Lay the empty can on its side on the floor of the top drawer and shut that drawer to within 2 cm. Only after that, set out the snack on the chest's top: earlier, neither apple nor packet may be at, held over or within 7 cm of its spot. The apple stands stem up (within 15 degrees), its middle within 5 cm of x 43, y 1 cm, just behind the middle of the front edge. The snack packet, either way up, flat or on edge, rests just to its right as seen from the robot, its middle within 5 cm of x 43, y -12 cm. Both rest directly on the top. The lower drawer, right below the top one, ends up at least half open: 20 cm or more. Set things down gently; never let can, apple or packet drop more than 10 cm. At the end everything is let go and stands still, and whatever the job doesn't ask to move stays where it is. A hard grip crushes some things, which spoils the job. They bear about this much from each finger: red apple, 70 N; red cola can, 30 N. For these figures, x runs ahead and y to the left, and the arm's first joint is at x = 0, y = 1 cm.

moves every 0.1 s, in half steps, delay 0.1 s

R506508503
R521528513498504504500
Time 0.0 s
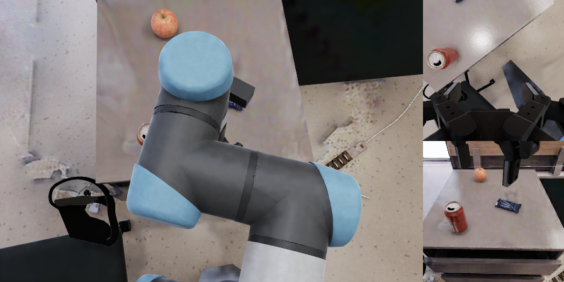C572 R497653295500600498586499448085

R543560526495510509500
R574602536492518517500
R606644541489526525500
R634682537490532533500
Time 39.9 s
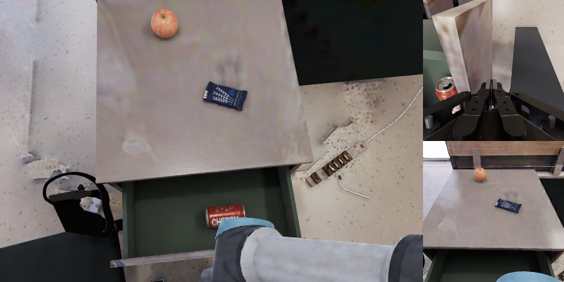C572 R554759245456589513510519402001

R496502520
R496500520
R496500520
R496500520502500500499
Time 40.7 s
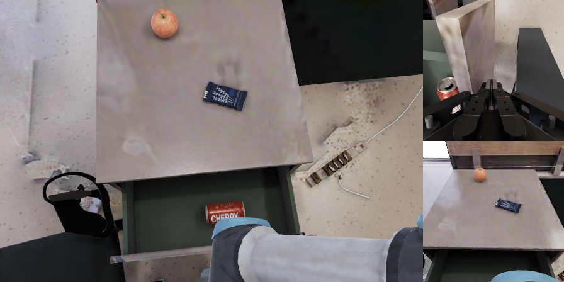C572 R553759250456589514510520403001

R496502536512500501499
R495502542514500502499
R494502548516500502499
R492504551516500502499
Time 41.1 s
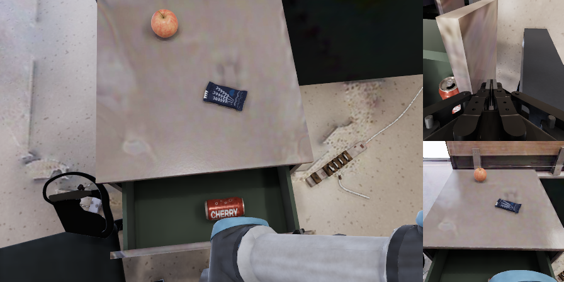C572 R553759253456588518509525404001

R491504553516500500499
R492504547514500500499
R492504547516500500499
R494504548516500500499
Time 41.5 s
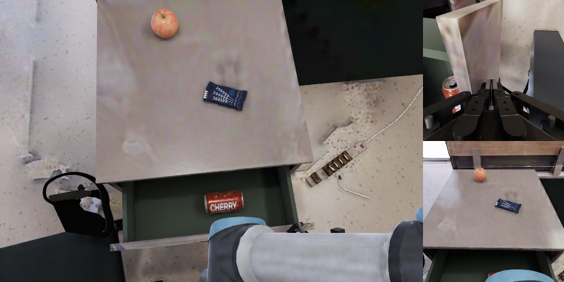C572 R552760259456587524509531405001

R494504550516500500499
R494504552516500500499
R493504554516500500499
R493504554518500500499
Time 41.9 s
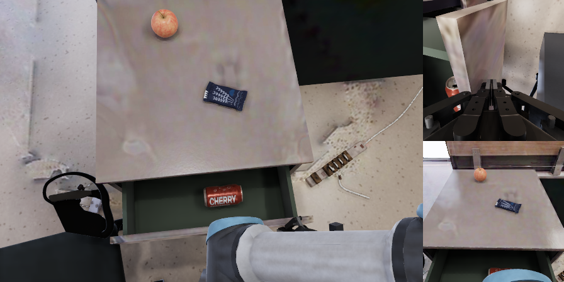C572 R552761265456585530509537408001

R491504553518500500499
R492502551516500502499
R492502551516500502499
R492502551516500502499
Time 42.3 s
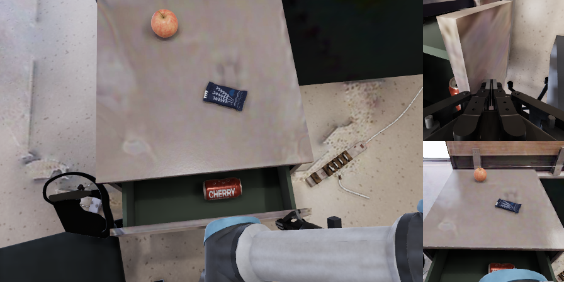C572 R551761271456582536509543410001

R491504553518500500499
R491504553518502500499
R491504553518502500499
R493504554518502500499
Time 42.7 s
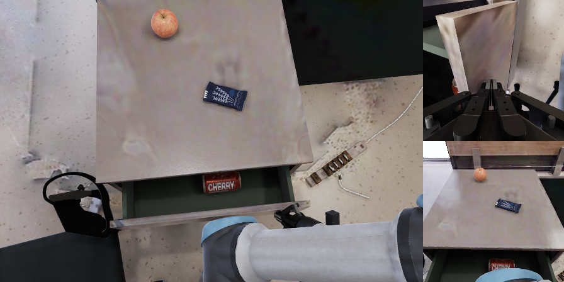C572 R551762277456580542508550414001

R493504554516500500499
R494502552516500500499
R492502551516500500499
R492502551516500500499
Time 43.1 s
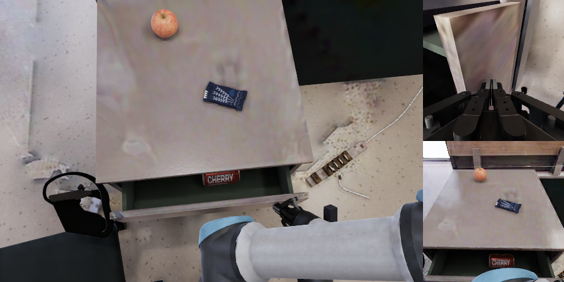C572 R550762283456577547508556417001

R492504551516500500499
R491504553516500500499
R491504553518500502499
R491504553518500502499
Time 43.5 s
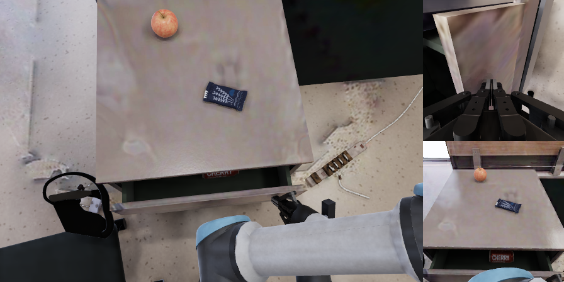C572 R550763289457573552508561421001

R491502553518500502499
R493502541514500502499
R494500535508500501499
R494500532
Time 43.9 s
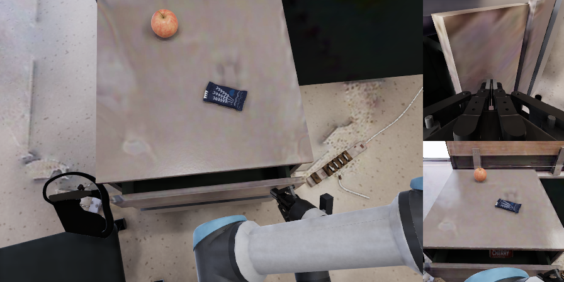C572 R549763294456570557508566425001

R495500528
R495498526
R497498508
R497498492
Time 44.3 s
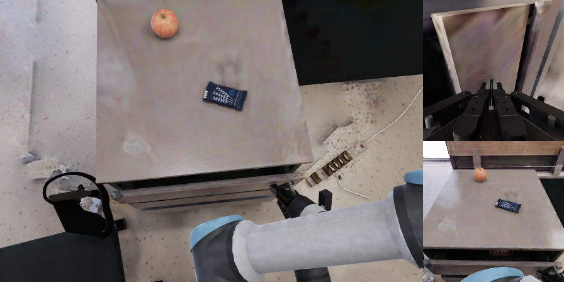C572 R549763297456569557507566426001

R499498480
R500498472
R499498476
R499498476500500500540
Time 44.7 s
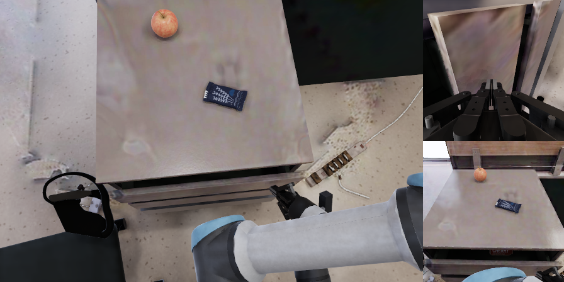C572 R549764294456569558508567426001

R499496478500500500540
R499496478500500500540
R497496477500500500540
R497496477500500500540
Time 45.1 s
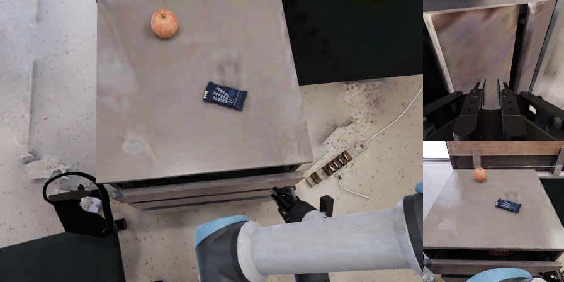C572 R550764292457569558508567426032

R497496479500500500540
R498496482500500500540
R498496484500500500540
R498496486500500502529
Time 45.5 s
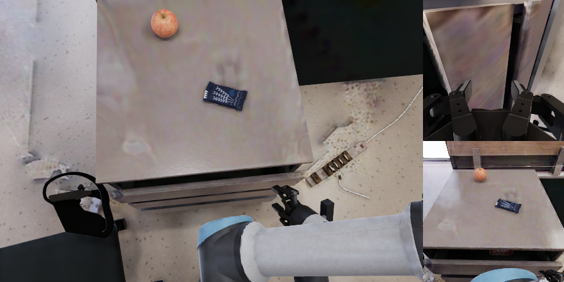C572 R550764289457569558508567426071

R498496488500500502514
R498496488
R497496490
R497496490
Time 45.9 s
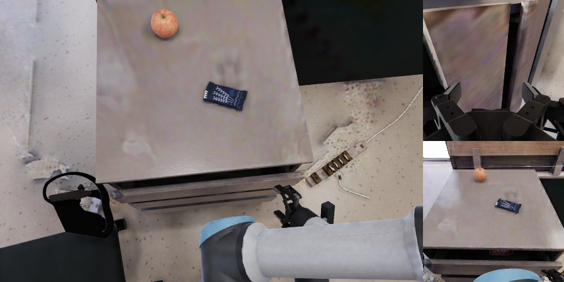C572 R550764288456569557508566426085

R497496492
R497496492
R497496492
R497494492
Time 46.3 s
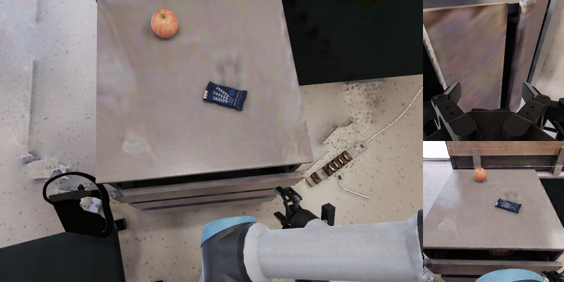C572 R550764286456569557508566426085

R497494492
R497494492
R497496492
R497496492
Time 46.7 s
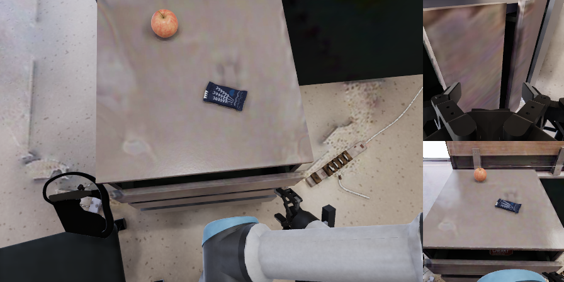C572 R550764285456569557508566426085

R497496494
R497496496
R496496498
R496496498
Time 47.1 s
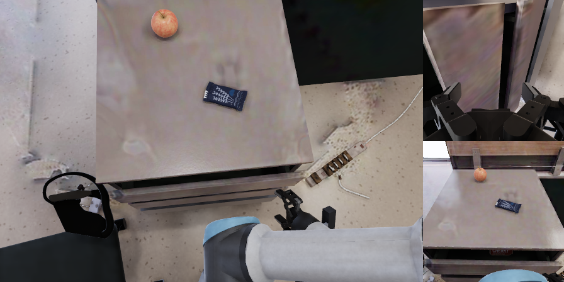C572 R550764285456569557508566426085

R496496500
R496496500
hold
hold
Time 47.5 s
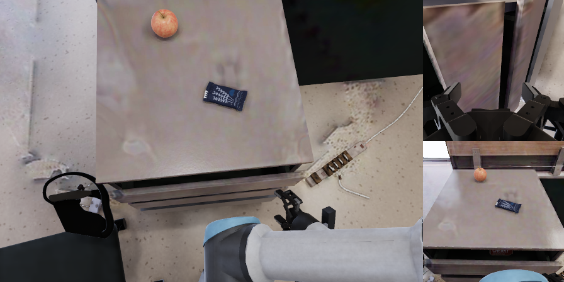C572 R550763284456569557507567426085

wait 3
R504508500502500500500
R512528503504500499500
R519558506508502499500
R527594511510502499500
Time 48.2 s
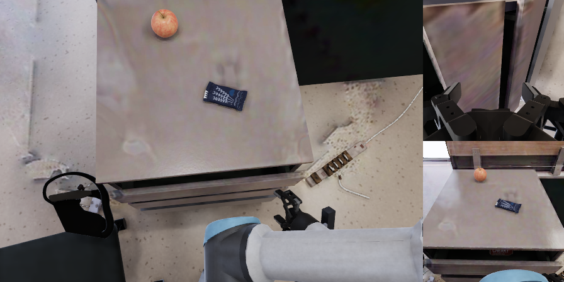C572 R550765285456569558507567426085

R526630515514502500500
R520662519516502500500
R503686521518502500500
R485698522520504499500
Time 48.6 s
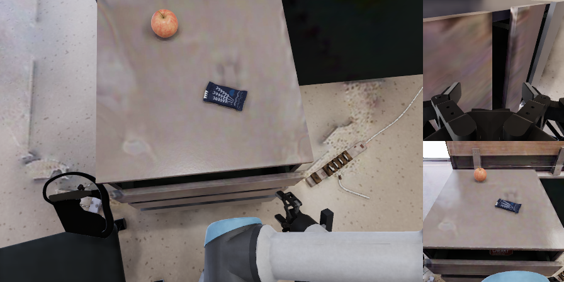C572 R553780286457565562507571430085

R465698522520504499500
R451684520518504498500
R443658517516504498500
R450620514512502500500
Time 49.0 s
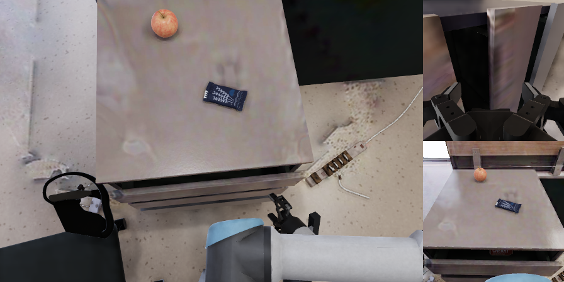C572 R549803289458560568506577436085

R463580509508502499500
R477548507
R487526504
R496514501
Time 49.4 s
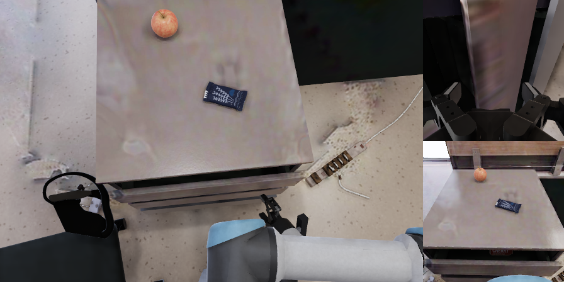C572 R545812290458558570506579439085

R498508502
R500506500
R500504500
hold
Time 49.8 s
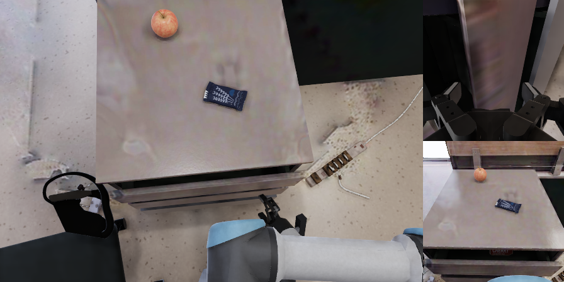C572 R545813290459558570506579439085

hold
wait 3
R499504512
R499508522
R498512534
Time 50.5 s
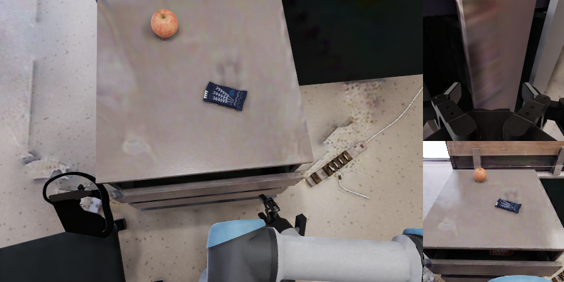C572 R545813291459558571506579439085

R495516540
R495516544
R492518545
R492518547
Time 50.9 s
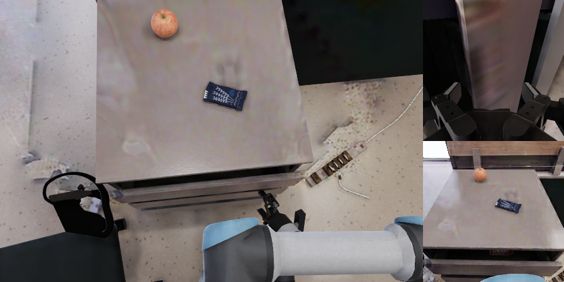C572 R545815295459558571506579439085

R492518547
R493522543494498499500
R493528539488498499500
R494532535484500498500
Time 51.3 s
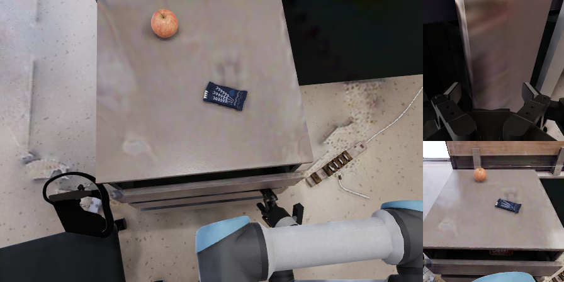C572 R544817301459559570506578438085

R494538532480500499500
R495540528478500499500
R494532517482500500500
R495522507486500498500
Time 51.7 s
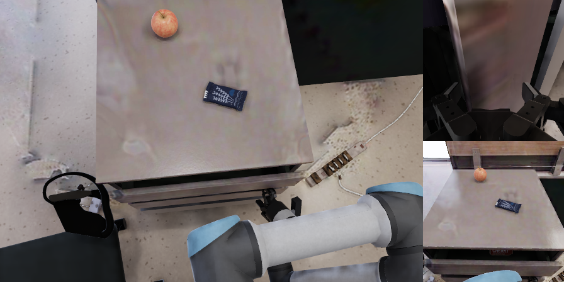C572 R544822304459564565507573432085

R496512498492500499500
R497506492
R497504490
R498502488496500500500
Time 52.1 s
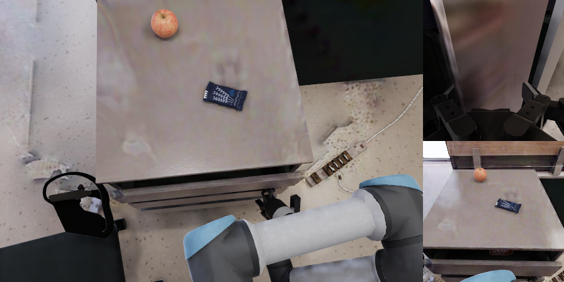C572 R544823304460567563507571430085

R498500486
R498500486
R496500483
R496498481496498501500
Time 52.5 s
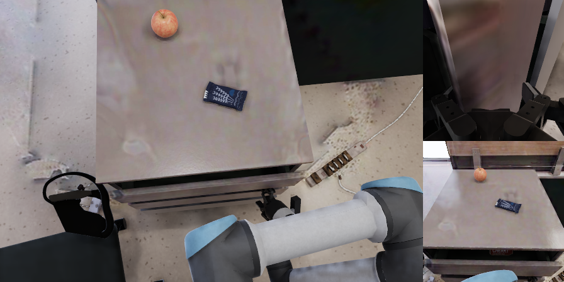C572 R544823303460567562507570429085

R497498479
R497498475492498501500
R498498468488498500500
R499496460482498502500
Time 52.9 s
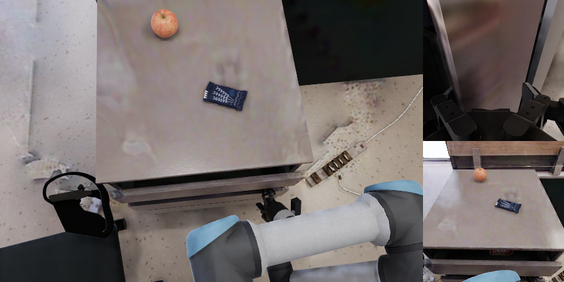C572 R544823300460568561508569428085

R499496464482498502500
R499496460478498501500
R501496458476498501500
R502494454471498502500
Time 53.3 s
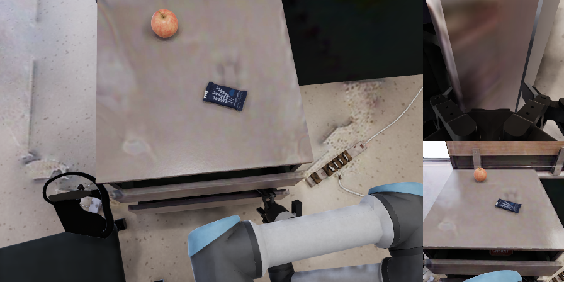C572 R544823296459573555508563423085

R502494450468498502500
R501494460473498503500
R501494458476498501500
R503492458478498501500
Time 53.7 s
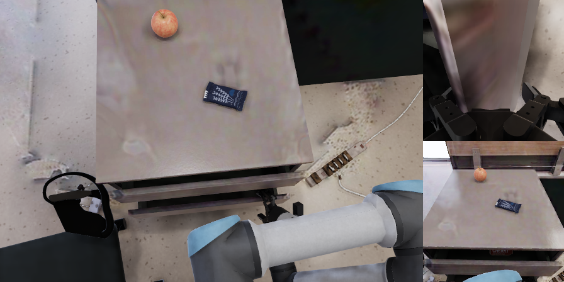C572 R545823291458578546508554416085

R504492454478498501500
R504492450478498501500
R504492448478500501500
R504492448478500499500
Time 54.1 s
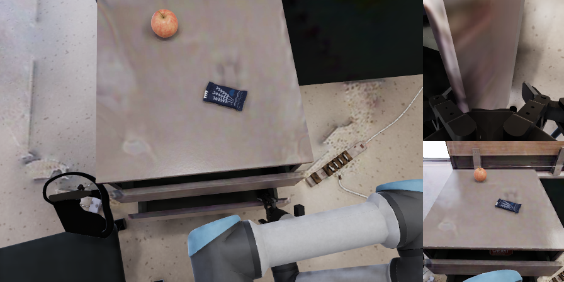C572 R545822285458582539509546412085

R504492454480500499500
R504490454480500499500
R504490454480500499500
R504490452480500499500
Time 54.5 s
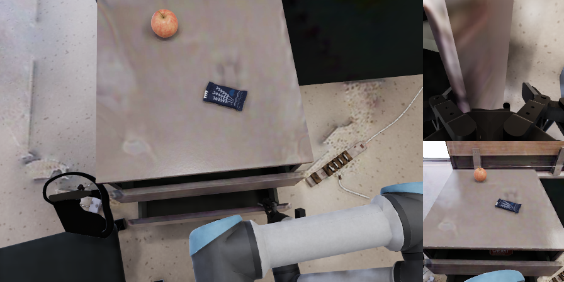C572 R546822280458585532509539408085

R504490448480500501500
R504490448478500501500
R505490446478500501500
R504490454480500501500
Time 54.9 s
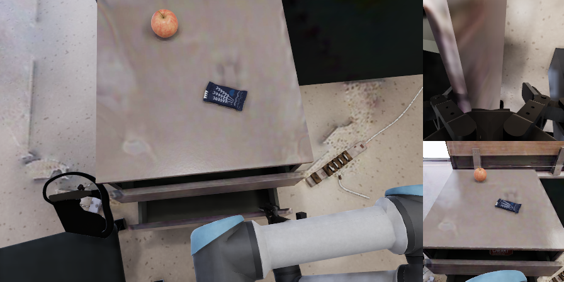C572 R546821274458587525509531405085

R504490454480500499500
R504490452482500500500
R504490450480500499500
R504490448480500499500
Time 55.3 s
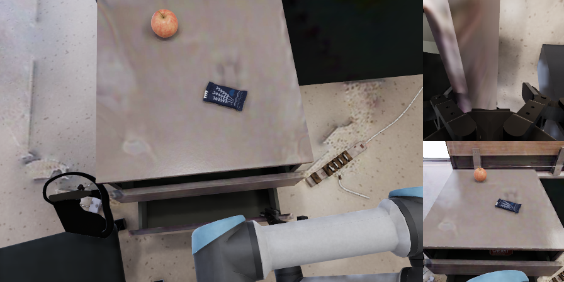C572 R547820269458589518509524403085

R504490448478500501500
R504490448478500501500
R504490454482500502500
R504490454482500500500
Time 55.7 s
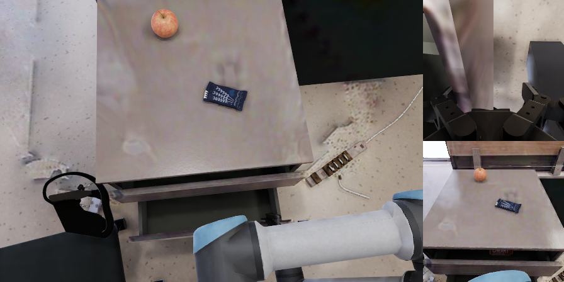C572 R547820263458590510509515402085

R504490452482500500500
R504490450480500499500
R504488448480500499500
R504488448478500499500
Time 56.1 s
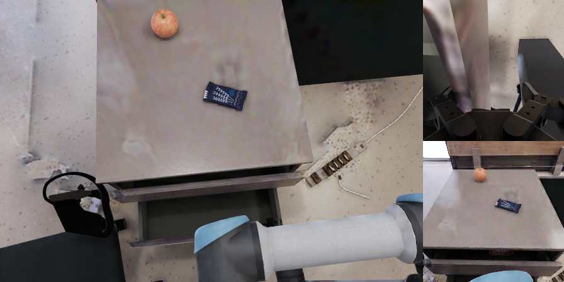C572 R548819257458591503509508401085

R504488448478500501500
R504490454480500501500
R504490454480500501500
R504490454480500499500
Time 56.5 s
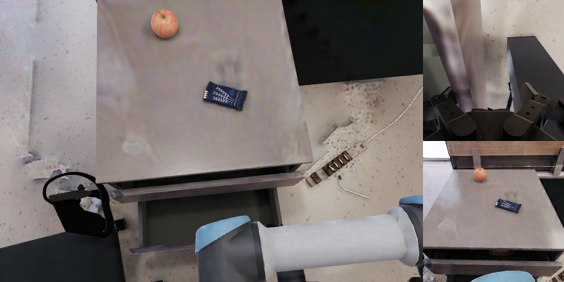C572 R548818252458591496509500400085

R504488450480500499500
R504488448480500499500
R504488448480500499500
R504488448480500501500
